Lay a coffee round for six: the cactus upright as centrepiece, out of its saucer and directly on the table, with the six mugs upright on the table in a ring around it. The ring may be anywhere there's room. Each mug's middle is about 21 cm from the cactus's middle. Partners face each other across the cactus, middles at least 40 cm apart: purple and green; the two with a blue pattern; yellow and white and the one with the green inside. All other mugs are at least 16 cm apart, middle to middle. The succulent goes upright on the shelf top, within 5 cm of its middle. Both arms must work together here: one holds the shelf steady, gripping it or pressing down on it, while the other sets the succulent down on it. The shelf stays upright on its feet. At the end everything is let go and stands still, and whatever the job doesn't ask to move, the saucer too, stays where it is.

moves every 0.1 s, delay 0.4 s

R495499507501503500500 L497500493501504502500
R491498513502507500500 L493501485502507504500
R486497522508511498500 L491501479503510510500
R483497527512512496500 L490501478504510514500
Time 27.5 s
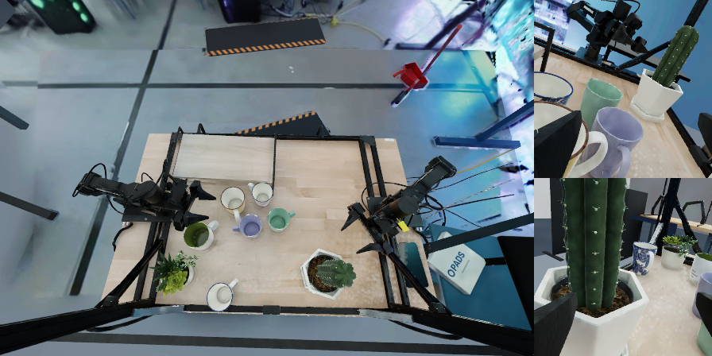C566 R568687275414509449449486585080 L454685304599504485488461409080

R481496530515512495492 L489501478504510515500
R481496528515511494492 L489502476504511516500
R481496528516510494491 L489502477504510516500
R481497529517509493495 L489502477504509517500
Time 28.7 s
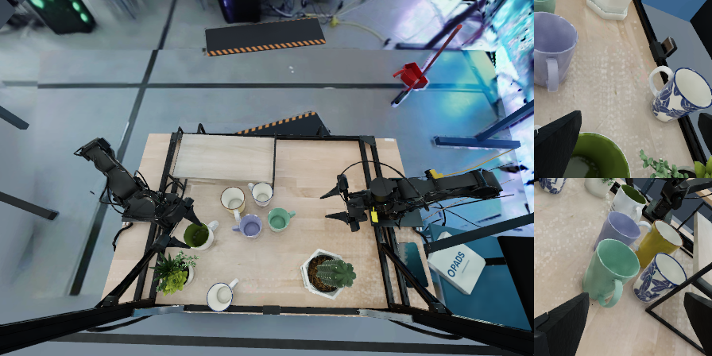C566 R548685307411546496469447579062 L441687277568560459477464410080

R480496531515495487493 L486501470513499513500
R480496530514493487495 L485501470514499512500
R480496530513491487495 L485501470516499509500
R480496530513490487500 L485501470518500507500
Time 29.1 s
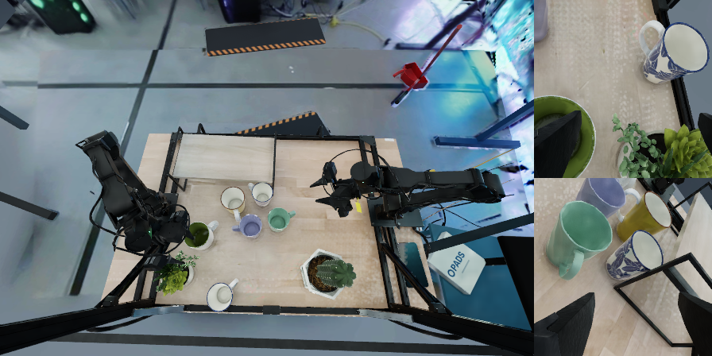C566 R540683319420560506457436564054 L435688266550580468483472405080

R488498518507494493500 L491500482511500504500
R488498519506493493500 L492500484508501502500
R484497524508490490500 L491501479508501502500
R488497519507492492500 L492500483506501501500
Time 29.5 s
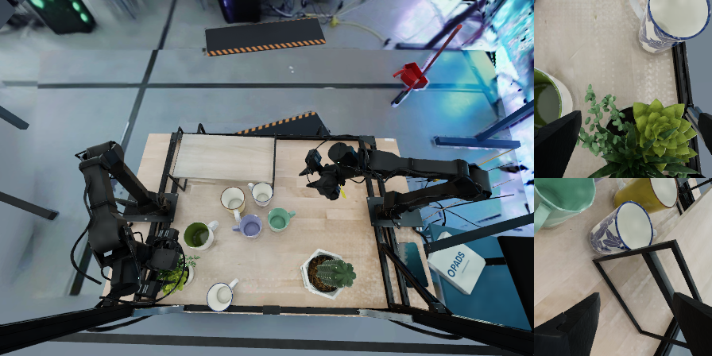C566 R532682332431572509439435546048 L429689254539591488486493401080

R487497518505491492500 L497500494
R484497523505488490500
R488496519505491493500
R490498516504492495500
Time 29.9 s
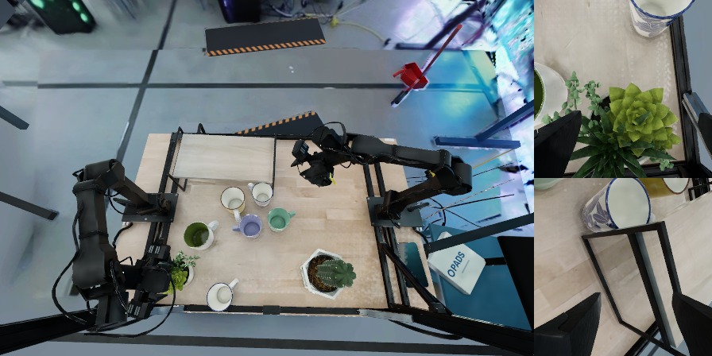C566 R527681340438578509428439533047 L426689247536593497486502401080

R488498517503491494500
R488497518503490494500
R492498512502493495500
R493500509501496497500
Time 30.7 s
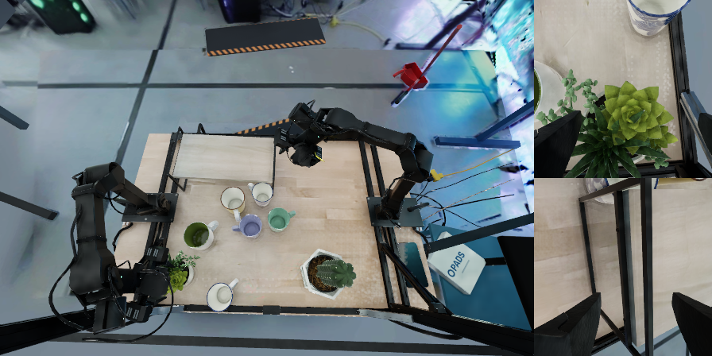C566 R518679353450587503414450510047 L426689247537593497486502401080

R497500504500499499500
R498500504500498499500
R497500504
R497499504
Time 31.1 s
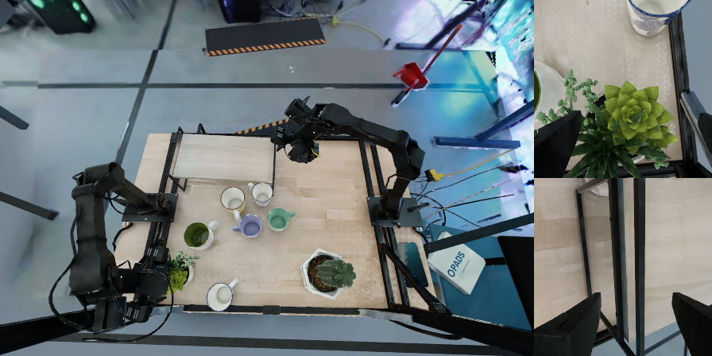C566 R516679356451587503413451508047 L426689247537593497486502401080

R498499502501499499500
hold
hold
hold
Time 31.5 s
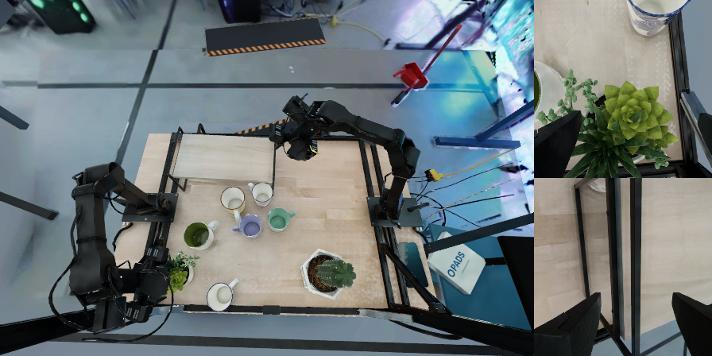C566 R515679358452587502413452507047 L426689247537593497486502401080

hold
hold
R496506500 L505509501
R491513501 L509517502
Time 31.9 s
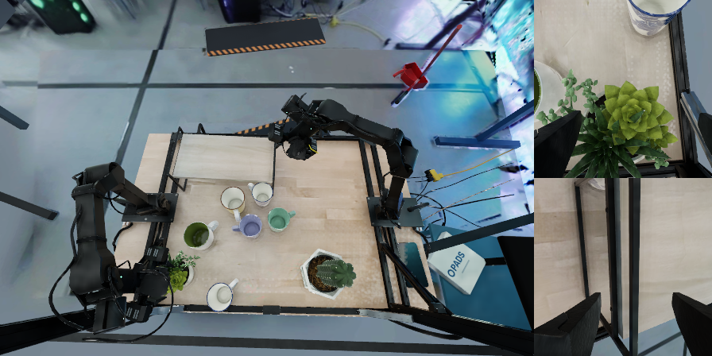C566 R515679358452588502412452506047 L426689247537593497486503401080

R487521501 L512525501
R486524501 L513529499
R487522501 L512529499
R489519500 L510526499
R492515500 L507519498
R494511500 L506514498
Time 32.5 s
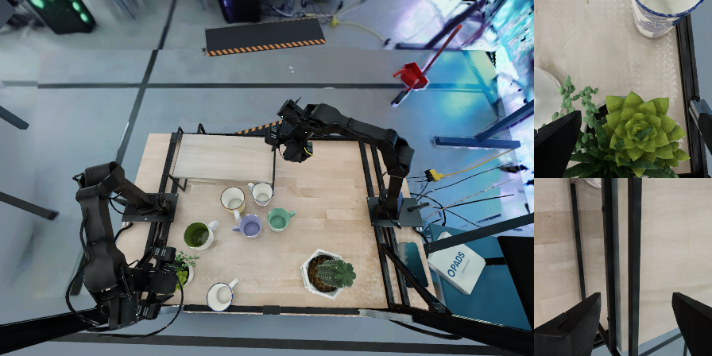C566 R510686358452588502412452506047 L430698247536593497486503401080

R497506500500500500460 L503507499500499500460
R499503499500500500460 L501502499500499500460
R500500500499501500466 L500499499500500500460
R500500500499500500486 L500499500500500500460
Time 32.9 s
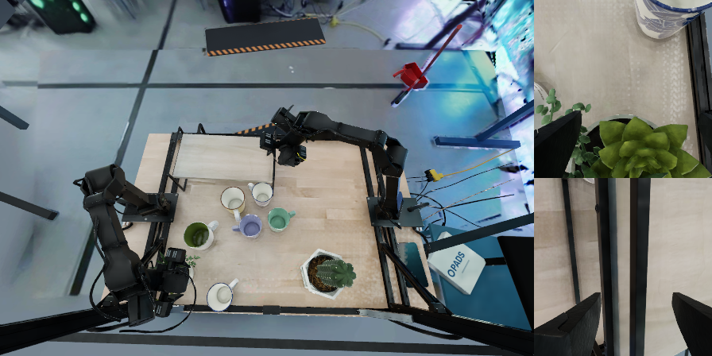C566 R507692358452588502412452506047 L433706247536593497486503401080

R500499501500500500494 L500500500499500500460
R500500501500500500494 L500499499499500500460
R500499500500500501494
R500501500 L501494499
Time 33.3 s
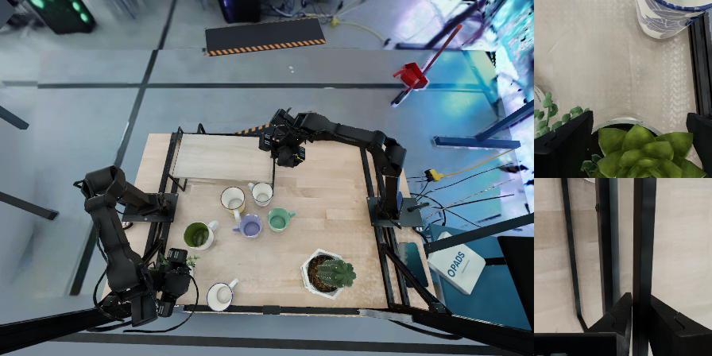C566 R507693358453588502412453506007 L434707247536593498486503401064

R500503500 L501490500
R500503500 L503484500
R500503500 L503483500
R500503500 L503484500
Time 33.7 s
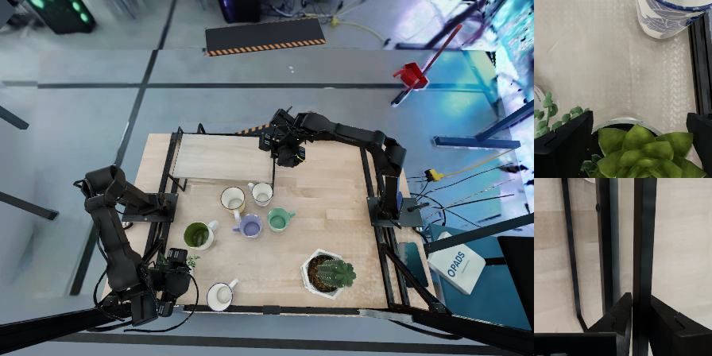C566 R507693358452588502412452505007 L434707247536593498487503401064

R501503500 L502491500
R501503500 L502492500
R500503499 L501493500
R500502500 L502492500
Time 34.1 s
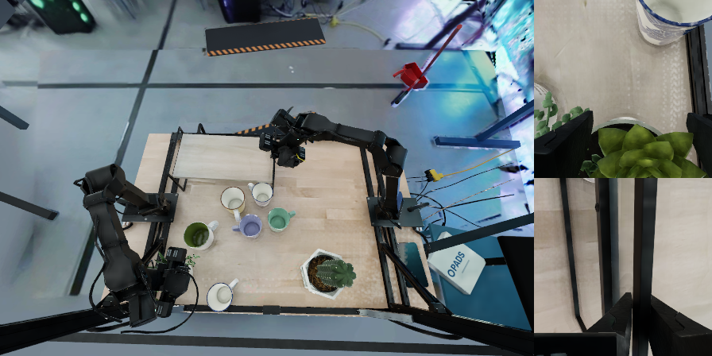C566 R507693358452587502413452505007 L435701248536593498487503401064

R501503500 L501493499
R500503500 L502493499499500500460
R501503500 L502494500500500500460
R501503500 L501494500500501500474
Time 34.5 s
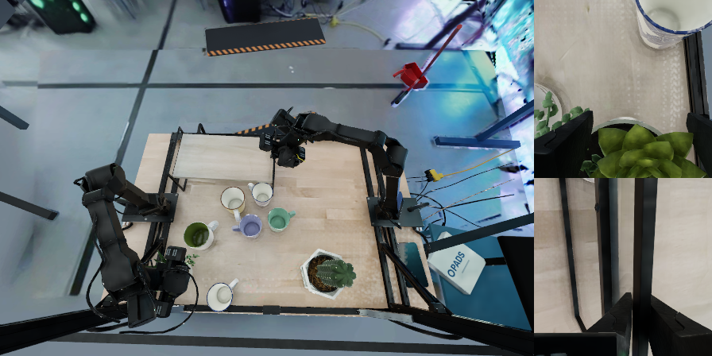C566 R507693358451587502413451505007 L435699248536593498487503401062

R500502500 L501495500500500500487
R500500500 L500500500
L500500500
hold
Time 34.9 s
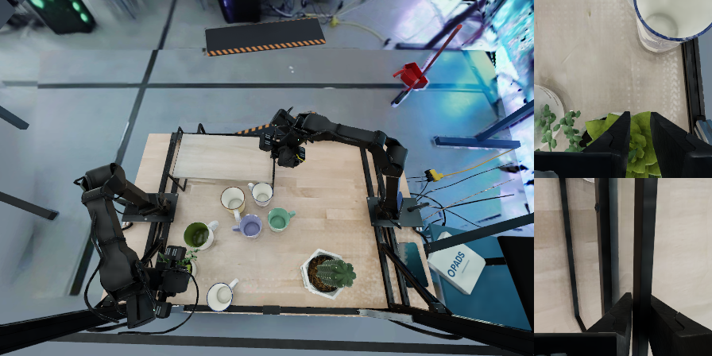C566 R507693358451587502413451505007 L436697248536593498487503401000

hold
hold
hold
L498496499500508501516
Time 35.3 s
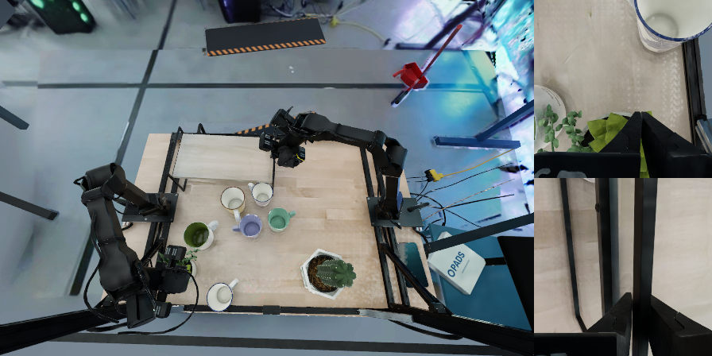C566 R507693358452588502413452505007 L436697248536593498486503401000

L496492500501515502516
L495491500501520502530
L494493500500520502520
L493495500500521502529
L494495500500521501519
L494494500500520500527
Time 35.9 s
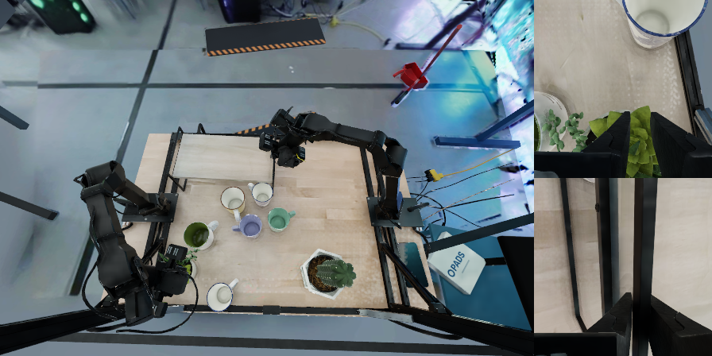C566 R507693358452588502413452505007 L435694248533594493470503405021

L493495500499520500518
L493495500499521499510
L493495500499521499500
L494494500498520498500
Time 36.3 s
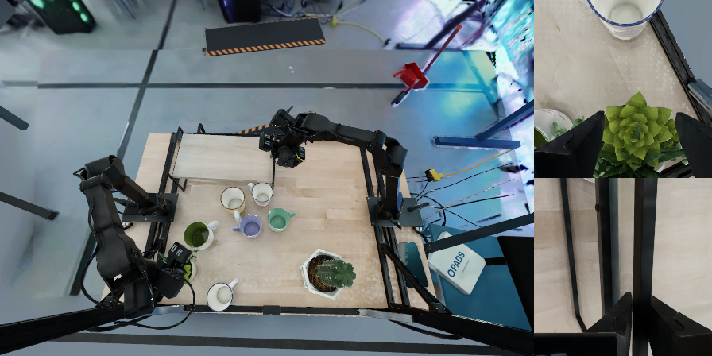C566 R507693358452588502413452505007 L432692248527595484444502417055

L493494499498519498500
L496497499499511498500
L498499500500504499500
hold
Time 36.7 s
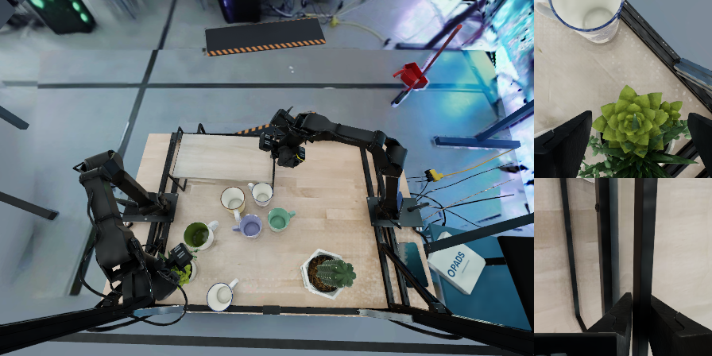C566 R507693358452588502413452505007 L430690248522594475424501436065

hold
hold
hold
L503509498
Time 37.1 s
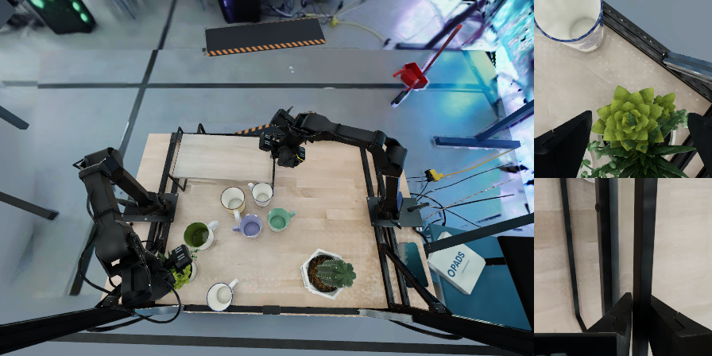C566 R507693358452588502413452505007 L429689248521594471417501444065

L504519495
L505525493
L505525492
L504521493500501500500
L504517495
L503514496
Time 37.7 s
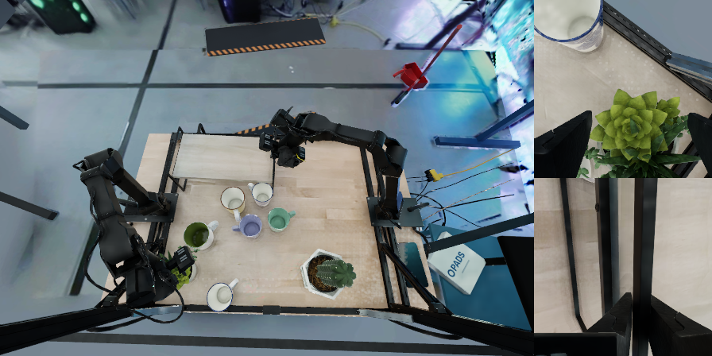C566 R507693358452588502413452505007 L430694247521594471418501443065

L503512496
L502510496
L501508497
L501506498
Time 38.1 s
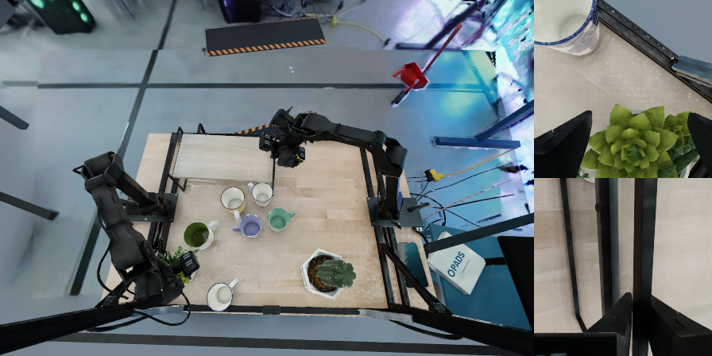C566 R507693358452588502413452505007 L431702244521593471417501444065

L502505499
L501505498
L501505498
L501505498
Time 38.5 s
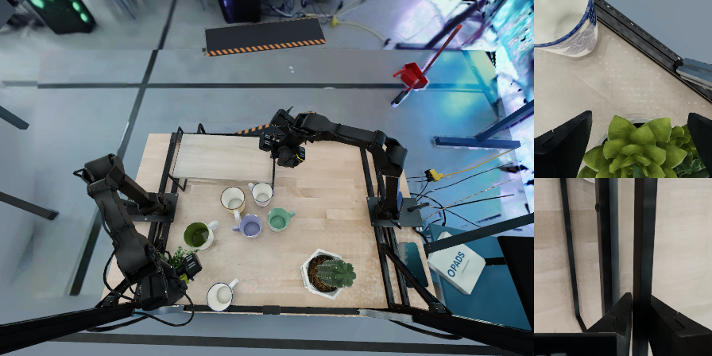C566 R507693358452588502413452505007 L432705243521593471417501444065

L501504499
L500502500500500500460
L499501500500500501460
L500501500500500500460
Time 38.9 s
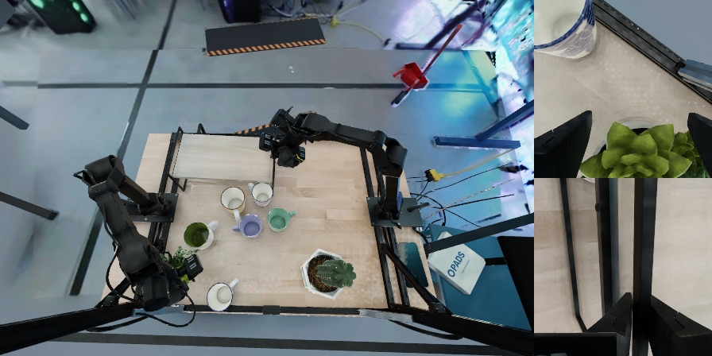C566 R507693358452588502413452505007 L433707243521593471417501444065

L500501500500500500460
L500500500500500500460
L500500500500501500460
hold
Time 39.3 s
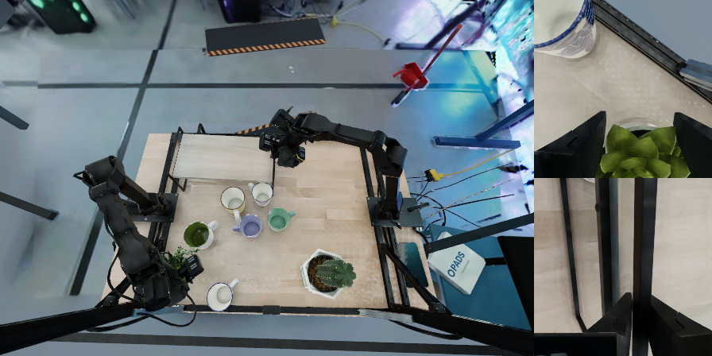C566 R507693358452588502413452505007 L433707243521594471417501444046

hold
hold
hold
L500496500
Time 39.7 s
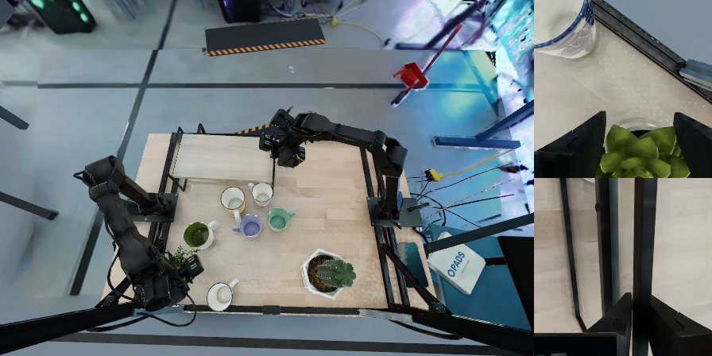C566 R507693358452588502413452505007 L433707243521593471417501445046

L500491500
L500483499
L500478499
L500476499
L500477500
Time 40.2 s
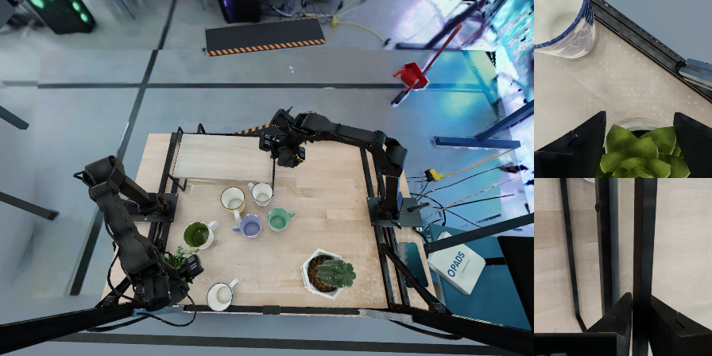C566 R507693358452588502413452505007 L433706243520594472417501445046

L500486500
L500494499
hold
hold
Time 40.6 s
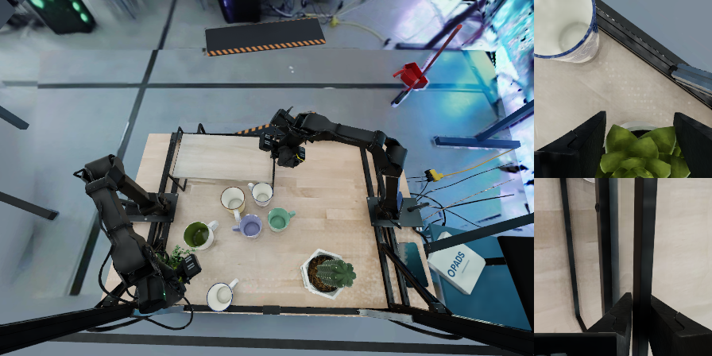C566 R507693358452588502413452505007 L433698243520594471417501445046

L500490500500499500490
L500480501
L503468508500494500490
L505461514500490500490
L509459527499486500490
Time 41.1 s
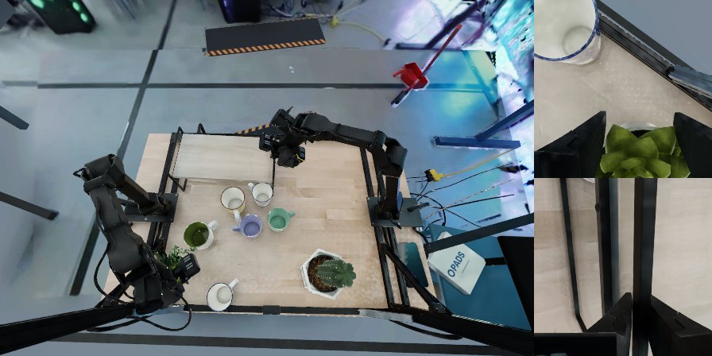C566 R507693358452588502413452505007 L433695242520594471417501445046

L512462538499485500490
L512473540500486500490
L511483536500488500490
L511488534500489500490
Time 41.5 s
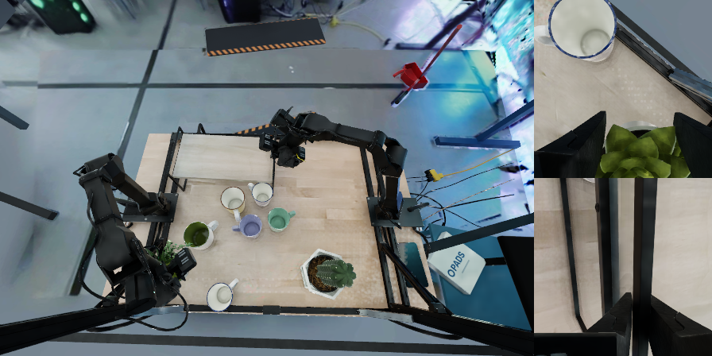C566 R507693358452588502413452505007 L435681248523594474424501435046

L507492522500493500490
L506494522500493500490
L508494528500491500490
L511493536500489500490
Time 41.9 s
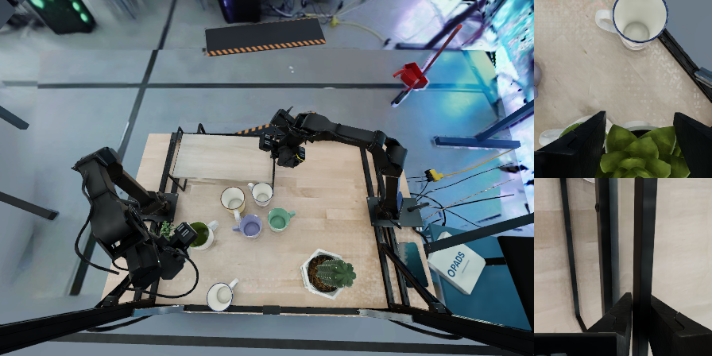C566 R507693358452588502413452505007 L440673263528594479437501422046

L507495523500493500490
L508495522500494499490
L509495528500492500490
L511493536500489500490
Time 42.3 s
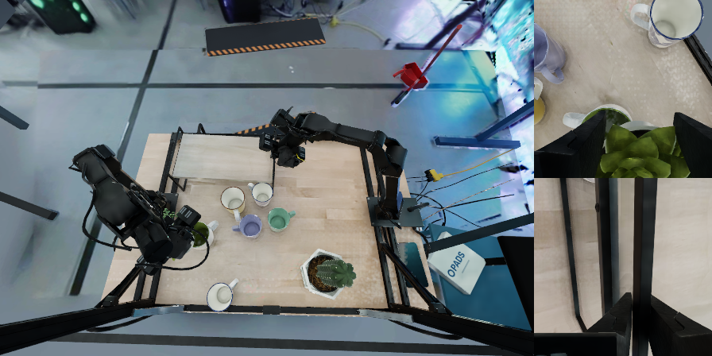C566 R507693358452588502413452505007 L443670274530594482447501415046

L506496523500493500490
L507495523499493500490
L509495529500492500490
L511493536500489500490
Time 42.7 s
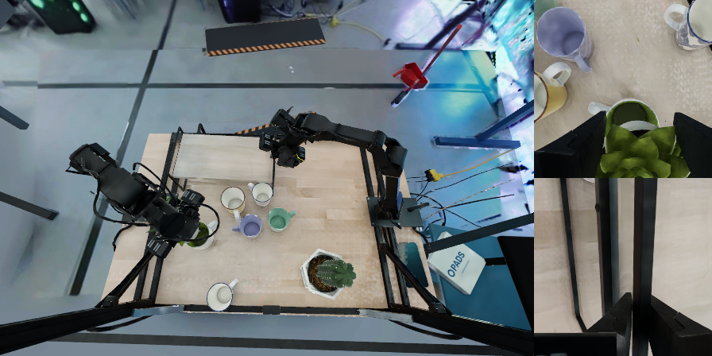C566 R507693358452588502413452505007 L447668285532594486457501410046

L506496522500493500490
L507495522500493499490
L509495528500492500490
L511493536500490500490
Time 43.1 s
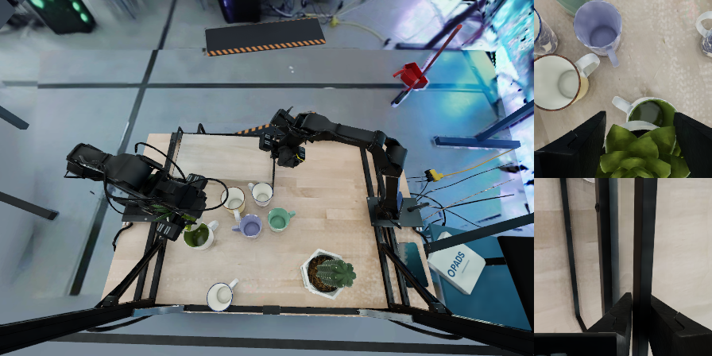C566 R507693358452588502413452505007 L451666296533594490468501405046

L507495523500494500490
L507496522500493500490
L509495528500491500490
L511493536500489499490
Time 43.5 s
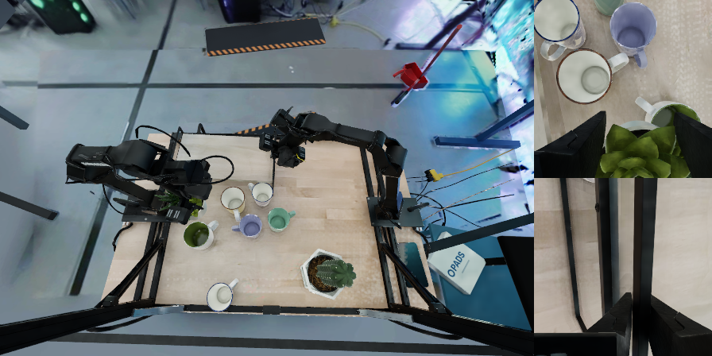C566 R507693358452588502413452505007 L454664307534594493479501402046

L507495523500494499490
L508496522500493500490
L510495528500491500490
L511494536500489499490
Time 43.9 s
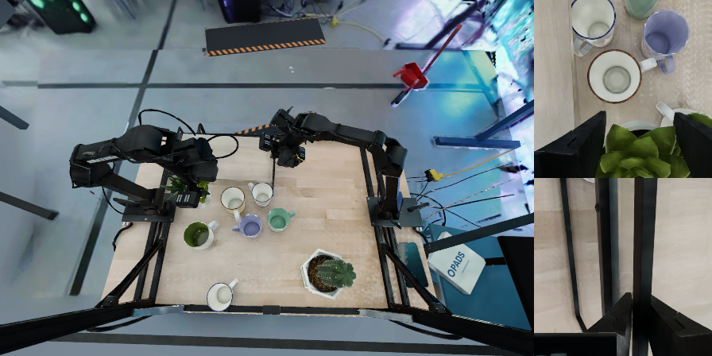C566 R507693358452588502413452505007 L458662318535594497491501400046

L507496523500493499490
L507496523500493500490
L509496529500492500490
L511495536501490499490
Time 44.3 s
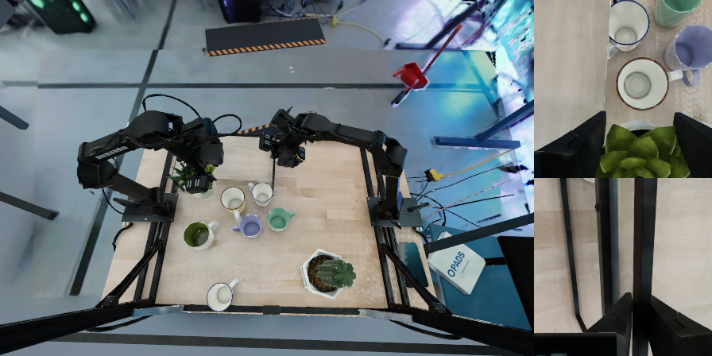C566 R507693358452588502413452505007 L461660329536593501503500400046

L507497523500493499490
L507498523500493499490
L509499530500491500490
L511498536500489500490
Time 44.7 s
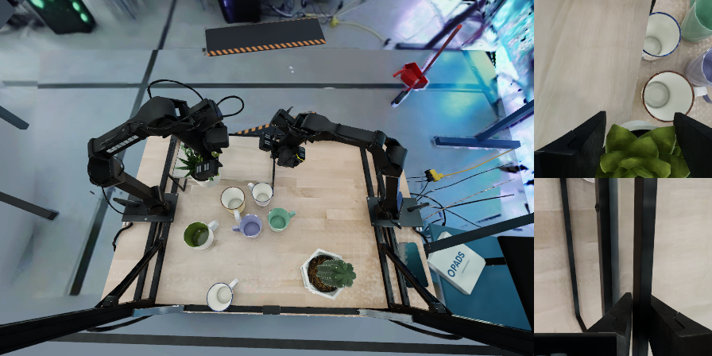C566 R507693358452588502413452505007 L465659341535593505514500401046

L507498523500493500490
L507501523500493500490
L509503529500491500490
L509504530500491500490
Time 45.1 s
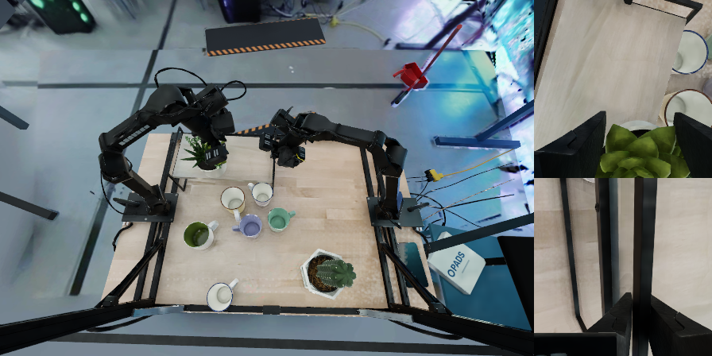C566 R507693358452588502413452505007 L468658352535593509525500403046

L507508524500494500490
L506510518500496500490
L505511515500497501490
L503507510
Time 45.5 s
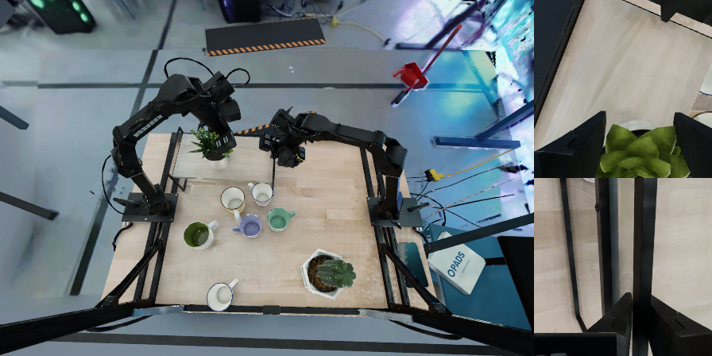C566 R507693358452588502413452505007 L472660362534593513536500407046

L501508505
L500509502
L500509502
L500506501
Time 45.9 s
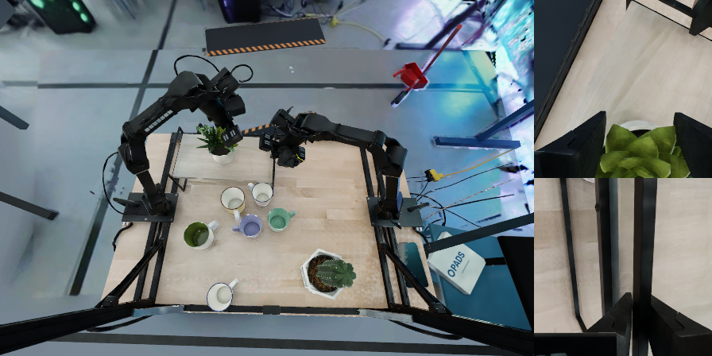C566 R507693358452588502413452505007 L474664368532594514540500408046

L500505500
L500504501
L500504501
L500505500500499500490
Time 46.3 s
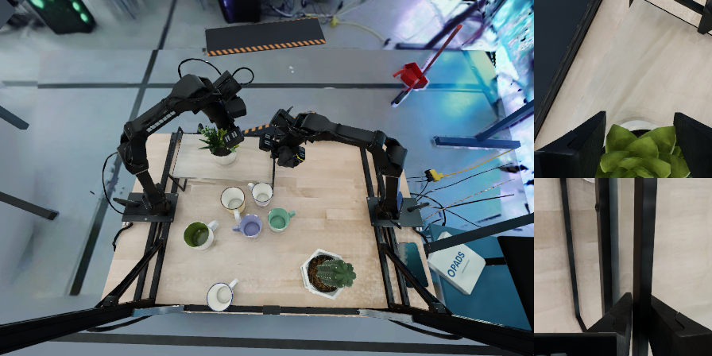C566 R507693358452588502413452505007 L474667369532594514540500408046

L500504500
L500503500
L500501500500500500521
L500500501500500500521
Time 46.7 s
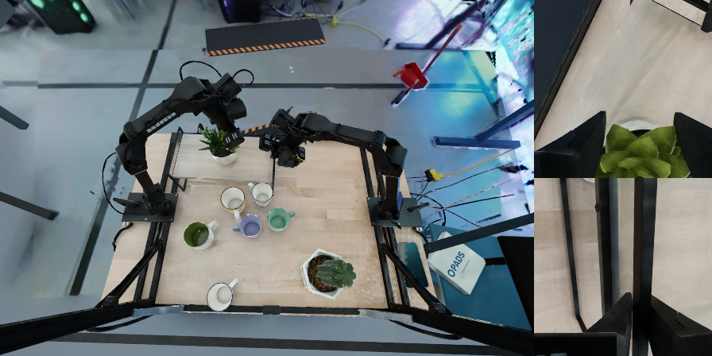C566 R507693358452588502413452505007 L474669369532594514540500408046

L500500500500500500519
hold
hold
hold
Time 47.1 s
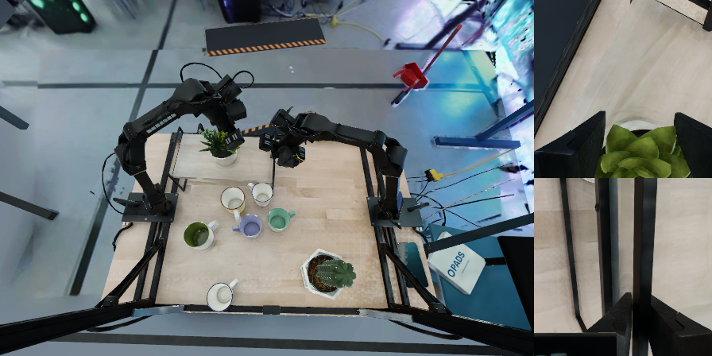C566 R507693358452588502413452505007 L474670369532594514540500408062

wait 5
R500499500500500500534 L498492499
R500499500500500500534 L495485498
R500498500500500500527 L491475495501499498500
R500496499501500501508 L488470494502499496500
R503491500 L482473488503499496500
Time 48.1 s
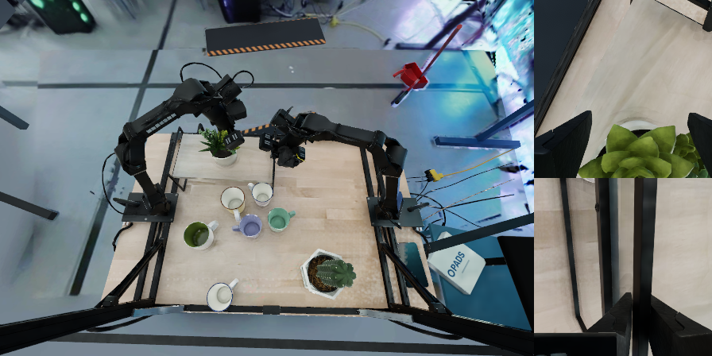C566 R507693358452588502412452506013 L473669369532594514540500408065

R506485499 L476479483503498497500
R506486499 L481487486502498498500
R508483499 L480491484502499498500
R510479498 L476493481502499498500
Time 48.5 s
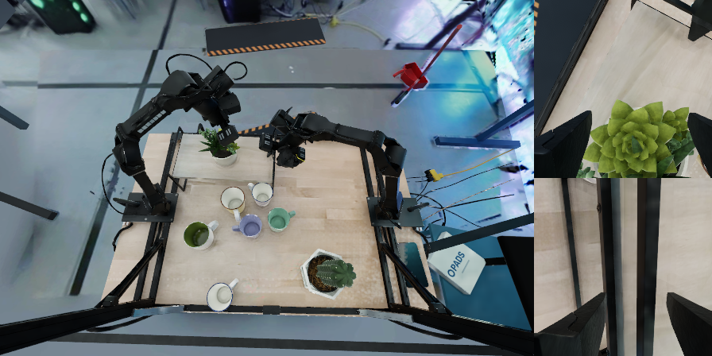C566 R507693358452588502412452507040 L468658366536592517541501409065

R512474497500500501500 L472493477502498497500
R510477491498502500500 L471495477502499497500
R507481485496504500500 L471497476
R504485483495504500500 L476498480501499499500
